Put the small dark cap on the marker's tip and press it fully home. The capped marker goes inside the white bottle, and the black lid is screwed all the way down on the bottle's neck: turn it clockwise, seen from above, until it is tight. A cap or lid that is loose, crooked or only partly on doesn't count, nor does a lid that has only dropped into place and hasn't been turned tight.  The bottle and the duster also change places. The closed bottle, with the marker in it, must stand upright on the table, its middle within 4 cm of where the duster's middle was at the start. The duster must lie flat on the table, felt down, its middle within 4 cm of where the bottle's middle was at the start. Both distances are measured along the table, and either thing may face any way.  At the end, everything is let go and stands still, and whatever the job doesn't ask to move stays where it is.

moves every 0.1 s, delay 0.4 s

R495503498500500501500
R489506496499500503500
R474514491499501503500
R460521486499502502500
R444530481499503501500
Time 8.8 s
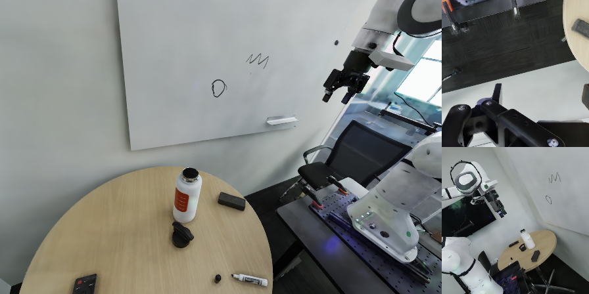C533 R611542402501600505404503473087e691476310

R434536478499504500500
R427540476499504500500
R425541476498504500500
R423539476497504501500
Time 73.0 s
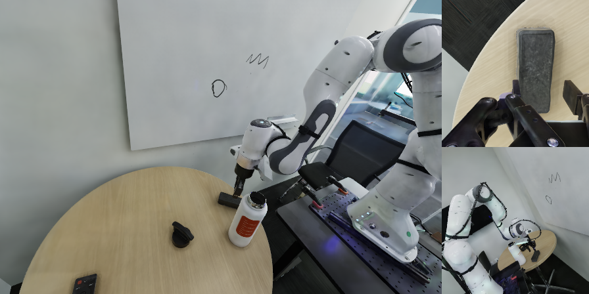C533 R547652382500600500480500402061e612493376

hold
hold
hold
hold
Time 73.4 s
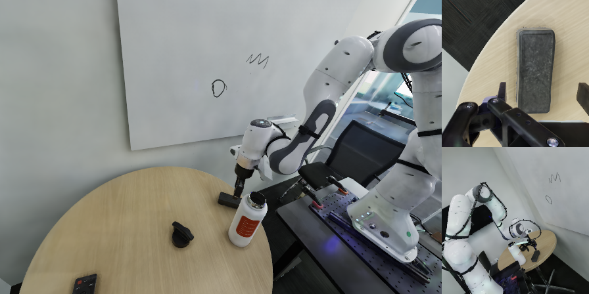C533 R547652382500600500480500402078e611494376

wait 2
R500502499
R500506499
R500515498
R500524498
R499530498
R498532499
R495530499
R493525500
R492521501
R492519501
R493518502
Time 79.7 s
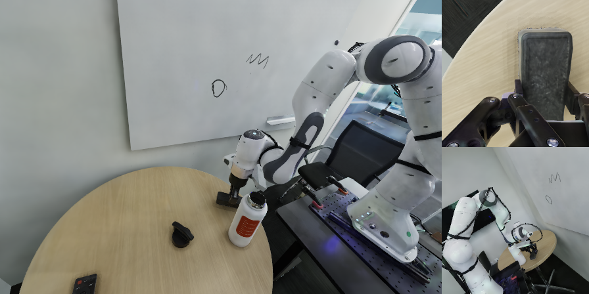C533 R540659377500600500497500400048e605502375

R418529471498475499490
R420541472498482500490
R433547475498489500490
R445549480499493500490
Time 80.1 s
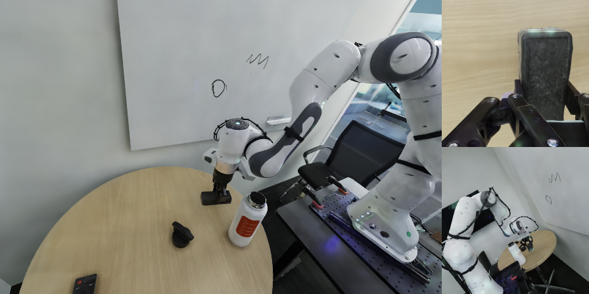C533 R520651369500600502534501406048e603505374

R462545487499496500490
R474538492
R483529496
R488521498
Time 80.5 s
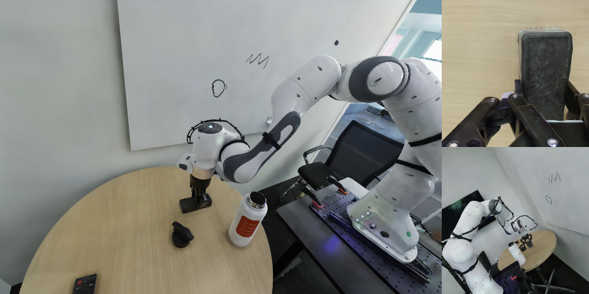C533 R503658362500600501546501411048e596519372

R491515498
R493512497
R494511496
R495511495
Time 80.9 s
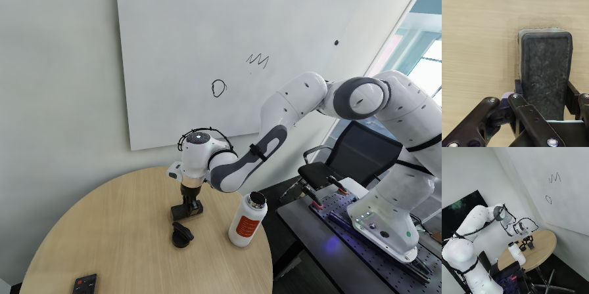C533 R498665361500600500546500411048e593529370

R496510495
R497508497
R498505500
R500503501
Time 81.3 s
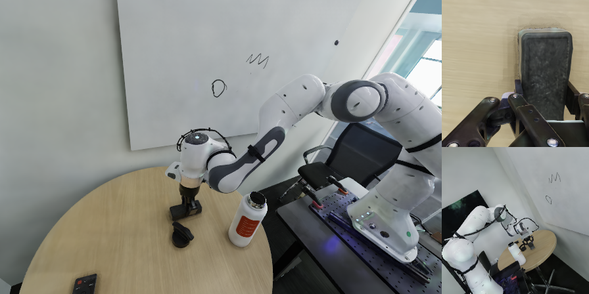C533 R497666360500600500547500412048e592531370

R501504501
R502503501
R502503501
R502503501499501500522
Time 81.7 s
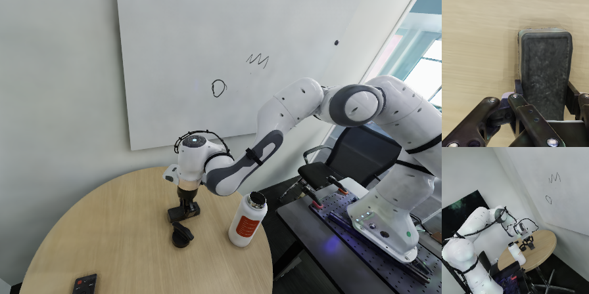C533 R496667359500600501549500413048e592533369

R502503501499501500522
R502503501499501500522
R501502500499500500516
R498498499499500500506
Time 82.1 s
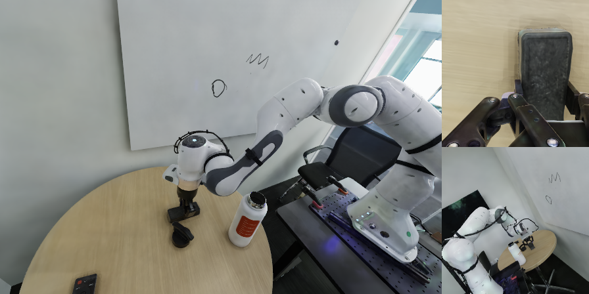C533 R496667359500600501549500413048e592533369

R497495498
R497494498
R499496498
R501497497
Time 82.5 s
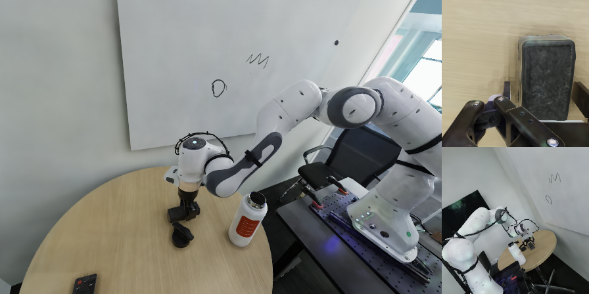C533 R497669360501600501549500413070e592534369

R502497498
R502498498
R502498499
R502492500
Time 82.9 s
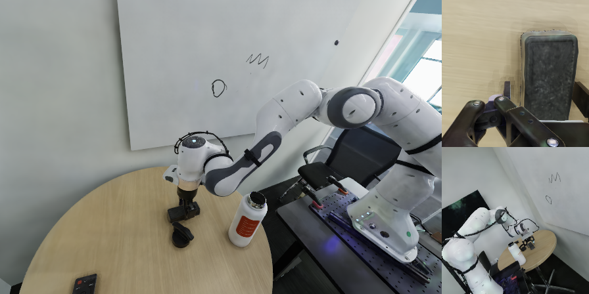C533 R496668360500600500548500412069e592534369

R502487500
R503475498500505500500
R505465495500510499500
R508455489500522499500
R511448483501532498500
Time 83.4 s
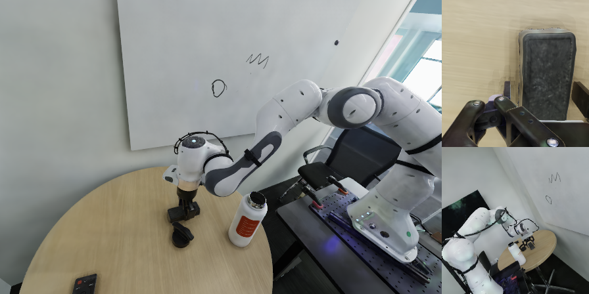C533 R495668360500600500549500413069e592533369

R514451475501541498500
R517457469502547497500
R518471464502550497500
R519482461503552497500
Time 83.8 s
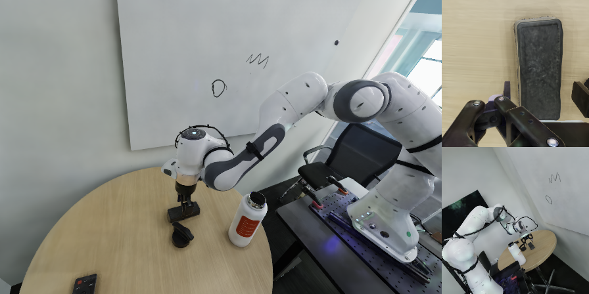C533 R493657357498600498535499406069e593527367

R517491462503549497500
R515497464503546498500
R512499475503536499500
R509500485503527500500
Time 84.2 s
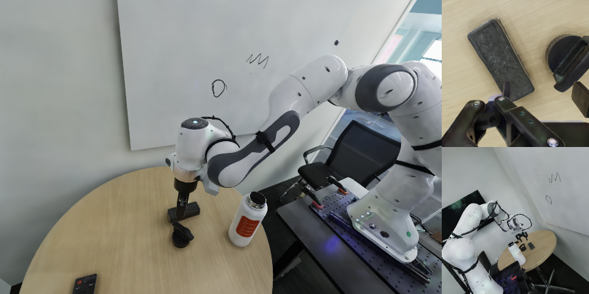C533 R494646344499600497489497401069e594518360

R507499497502517500500
R505499504502511501500
R504499508501507501500
R504499508501505501500
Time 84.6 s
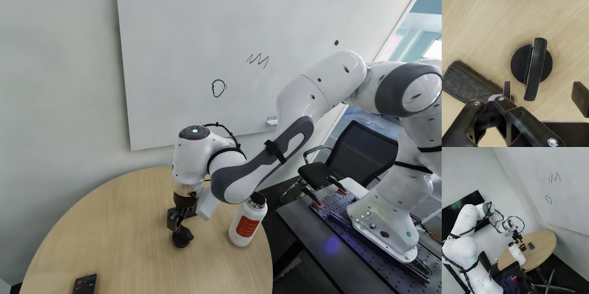C533 R497646332501600499454499411069e594515352

R504500506501504501500
R504500505501504501500
R503500504501503501500
R502499503
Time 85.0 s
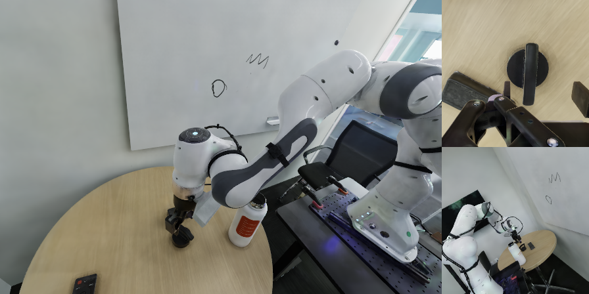C533 R498646332501600499449500414069e595514351

hold
hold
hold
hold
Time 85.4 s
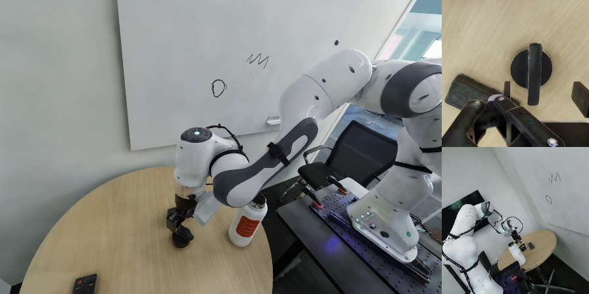C533 R499646333501600499446500416069e595513351

hold
R499501500
R499501500
R499501500
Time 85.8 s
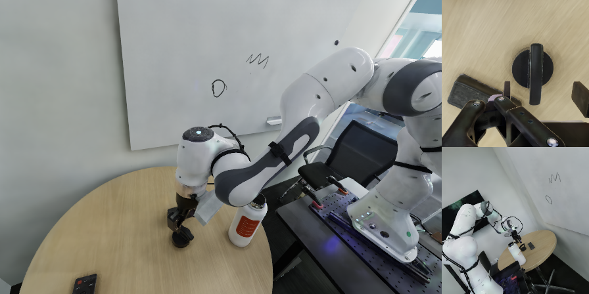C533 R499645334500600500446500416069e595513351

hold
hold
R499501500
R499501500
R499501501
R499501501
R498501501
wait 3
R499505500500500500478
R499509500500500500478
R498516500500500500481
R498520500500500500491
R496521500
R495520499
R495517499
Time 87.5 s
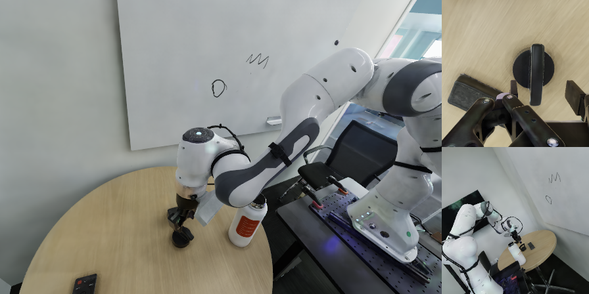C533 R499646334501600500446500416047e595514351

R495514499
R495513499
R495511499
R495510500
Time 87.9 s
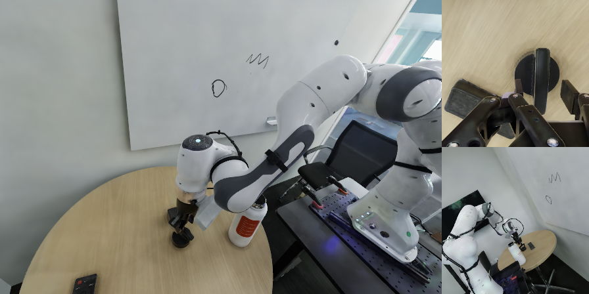C533 R500652334501600500446501416047e594516351

R495509500
R495507500
R495505499
R495503499
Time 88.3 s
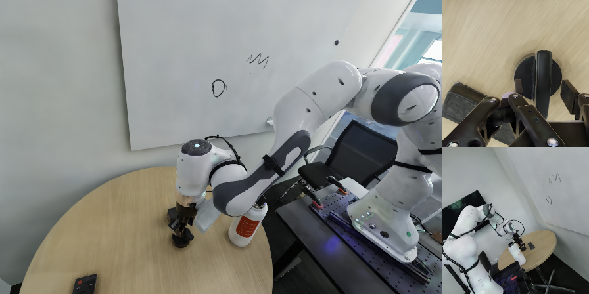C533 R500655334501600500446501416047e593519350

R496502499
R496502499
R497502500
R498502500
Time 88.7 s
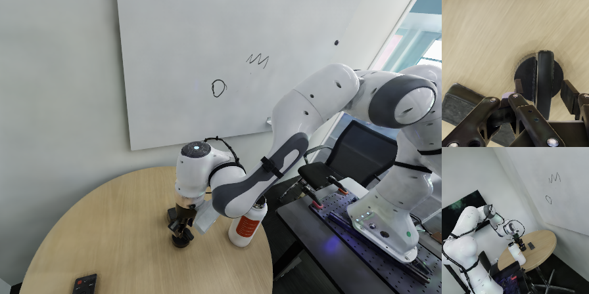C533 R500656334501600500446501416047e593520350

R499502500
hold
hold
hold
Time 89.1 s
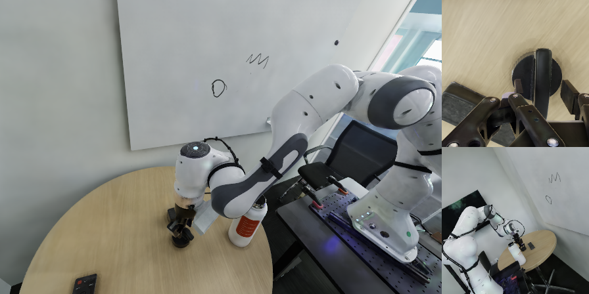C533 R499656334501600500446500416047e592520350

hold
hold
R500499500500500500460
R500499500500500500460
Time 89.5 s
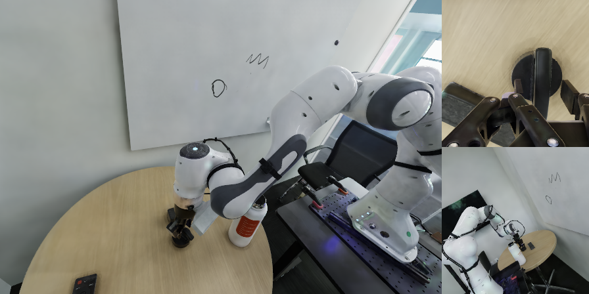C533 R498657334501600500446500416047e592521350

R501499500500500500460
R501499500500500500465
R501499500500500500475
R501500500500500500483
R501500500500500500484
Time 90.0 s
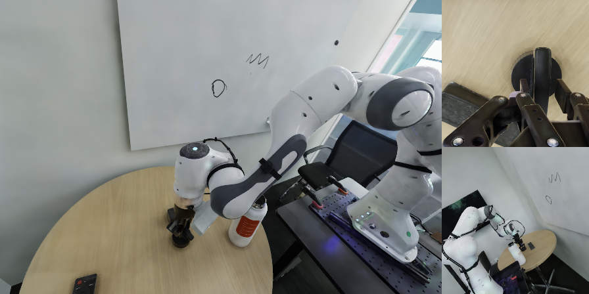C533 R498657334501600500446500416025e592521350

R501500500500500500484
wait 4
R501496500
R501492500
R503480501500494500490
R505467501500489500490
R511451501500478500490
R517439501499468499490
R525432503499458497490
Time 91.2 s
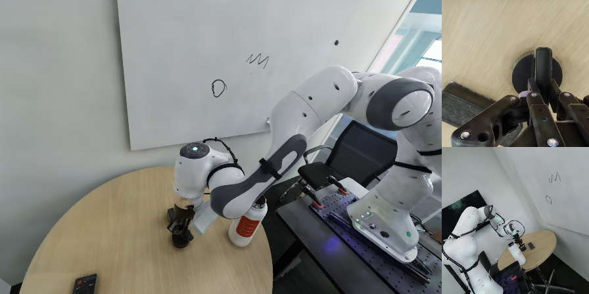C533 R498656334500600500446500416017e593520350

R531428505499452496490
R534428507500448496490
R536428507500447496490
R537429506501446496490
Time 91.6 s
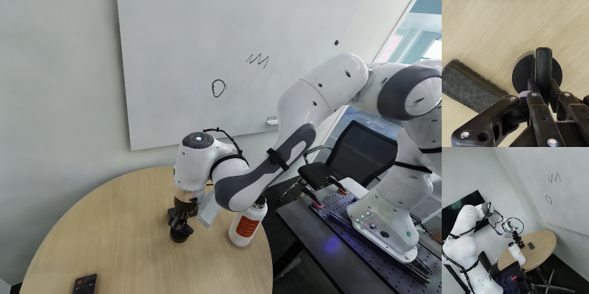C533 R497644333497600501468500405017e596512352

R537430506501446496490
R536431506501446496490
R535431507501445497490
R537435508501445497490
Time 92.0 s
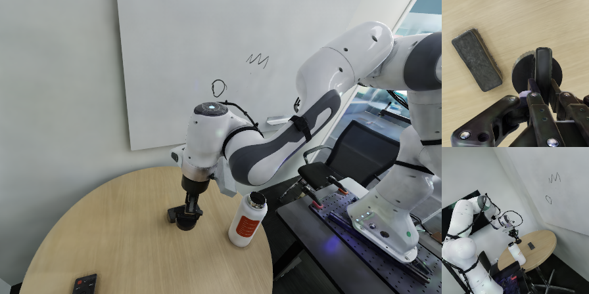C533 R502624334497600500518500402017e604498358

R539440508501445497490
R548452509501446497490
R556463509501446497490
R567476510500446497490
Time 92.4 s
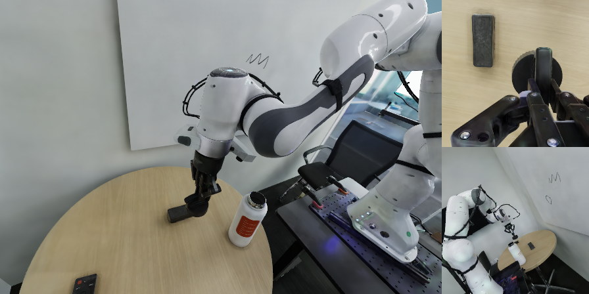C533 R508605335498600500565501424017e614487361

R574485511500446497490
R577491513500447498490
R576493513500447500490
R573496514500449501490
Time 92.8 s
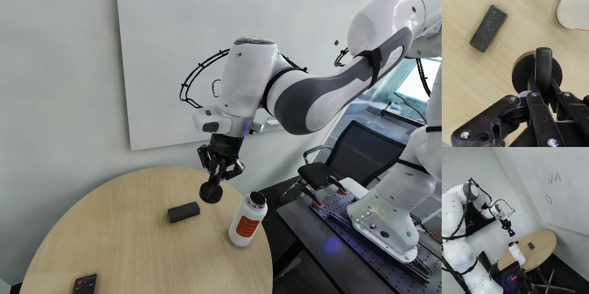C533 R518594337499600501594502467017e625478362

R569497514501452501490
R557500513502461502490
R544502511502469503490
R528502508502480503490
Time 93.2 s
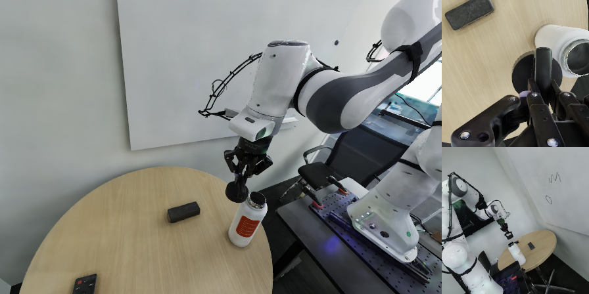C533 R538593340502600498598499519017e639470357

R516503505501487502490
R507501502499493502490
R501499498498495501490
R499498497498497501490
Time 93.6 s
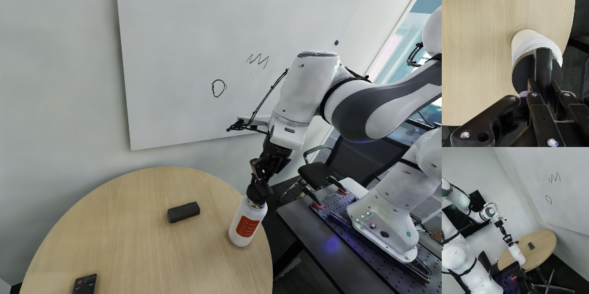C533 R553595344501600501586498551017e651465347

R498497497498497501490
R498497497498497501490
R498497497498497501490
R498497498498498501490
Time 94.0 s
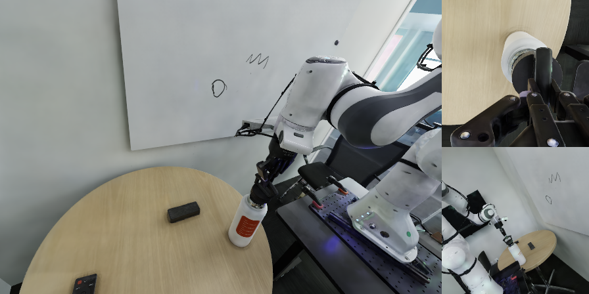C533 R555596344501600502585498553017e653465345

R499497499
R499498500
hold
hold
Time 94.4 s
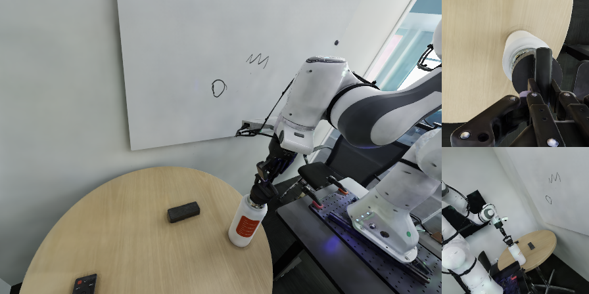C533 R554596344501600501584499555017e653465344

hold
hold
R499504500
R498508500
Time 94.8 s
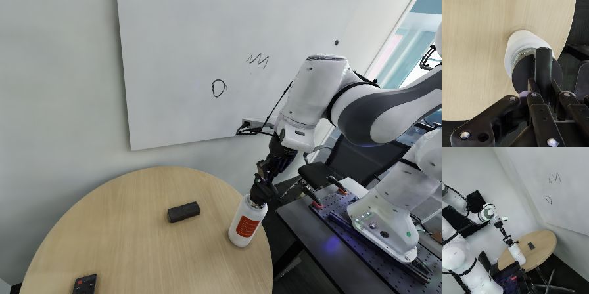C533 R554595344500600500583500555017e653465344

R497514500
R497519500
R497518500
R497519500
R498518499
R500518499
R500518499
